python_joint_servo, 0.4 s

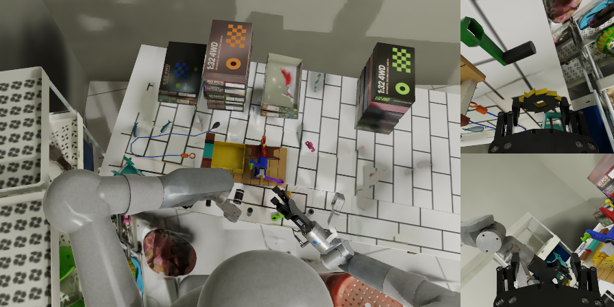R joints 26 58 -83 -98 114 -36 52, 371 -92 177, 59 72 36, 66 -16 -74, 68. L joints -102 20 129 -101 -14 47 -60, 402 167 61, 17 31 -94, -87 48 0, 54. Camera 68 54 1236, 38 -1 -93, 2 -100 2
right.servo_j([0.451, 1.017, -1.452, -1.708, 1.987, -0.625, 0.915])
right.gripper.move(0.068)
left.servo_j([-1.785, 0.352, 2.253, -1.767, -0.251, 0.821, -1.055])
left.gripper.move(0.054)

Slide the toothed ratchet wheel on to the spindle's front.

right.servo_j([0.511, 0.945, -1.444, -1.701, 1.964, -0.608, 0.824])
right.gripper.move(0.069)
left.servo_j([-1.770, 0.373, 2.206, -1.713, -0.287, 0.663, -1.070])
left.gripper.move(0.042)
